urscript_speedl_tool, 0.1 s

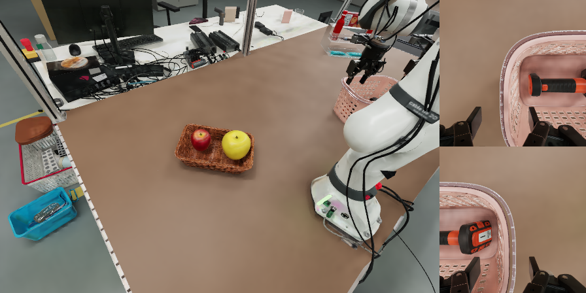R 921 467 880, 0 100 0, 99 0 17, 64. L 635 467 833, 0 100 0, 99 0 17, 64. Camera 671, 6 75 66, 100 -8 0

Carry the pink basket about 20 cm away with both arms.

speedl(in_tool([0.000, 0.002, 0.073, 0.00, 0.00, 0.00]), a=5) # right
rq_move(82) # right
speedl(in_tool([-0.004, -0.004, 0.074, 0.00, 0.00, 0.00]), a=5) # left
rq_move(83) # left
